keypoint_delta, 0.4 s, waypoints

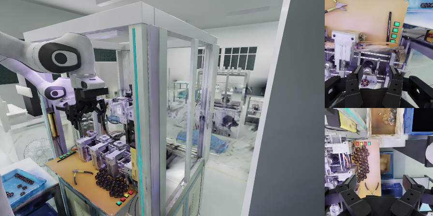R -293 245 573, -2 100 0, -58 -1 -81, 85. L -625 429 1026, 0 100 8, -92 -3 39, 48. Camera 897, 0 29 96, 100 0 0

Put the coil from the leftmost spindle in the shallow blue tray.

L567552579506503500502499474
